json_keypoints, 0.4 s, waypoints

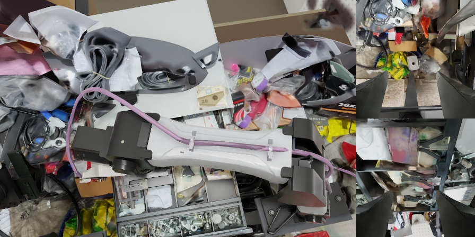R 151 17 1290, 9 1 -100, 99 -4 9, 61. L 174 310 1345, 74 -5 -67, -2 -100 5, 68. Camera 1 -9 1916, 37 -4 -93, -19 -98 -4
{"right": {"points": [140.0, 15.8, 1409.2, 110.8, 18.7, 1286.0, 191.3, 15.3, 1293.4]}, "left": {"points": [85.1, 315.7, 1426.0, 172.6, 266.0, 1347.1, 174.6, 354.1, 1343.1]}}

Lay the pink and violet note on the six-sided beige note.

{"right": {"points": [122.3, 30.0, 1359.4, 96.6, 31.9, 1235.4, 176.9, 28.0, 1245.1]}, "left": {"points": [85.2, 315.6, 1425.8, 172.6, 265.6, 1346.9, 174.6, 354.1, 1342.9]}}
